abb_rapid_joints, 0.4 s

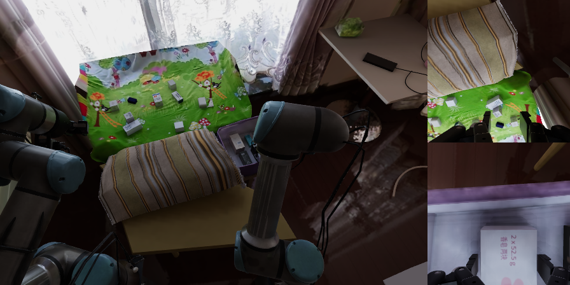R joints 74 -54 113 -150 -90 -31, 565 -324 41, 0 0 -100, -28 96 0, 77. L joints 72 -125 112 -102 -82 -15, 377 360 542, 45 0 -89, 2 100 1, 41. Camera -129 -37 1179, 57 -3 -82, -6 -100 -1
T_ROB_R: MoveAbsJ [74.4,-53.8,113.4,-149.7,-90.1,-31.4], vmax, fine, tool0;
T_ROB_R: g_MoveTo 76.9;
T_ROB_L: MoveAbsJ [71.6,-125.2,112.2,-102.4,-81.8,-15.0], vmax, fine, tool0;
T_ROB_L: g_MoveTo 40.6;

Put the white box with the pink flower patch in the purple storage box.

T_ROB_R: MoveAbsJ [74.2,-57.5,113.3,-145.8,-90.1,-31.5], vmax, fine, tool0;
T_ROB_R: g_MoveTo 77.2;
T_ROB_L: g_MoveTo 40.2;
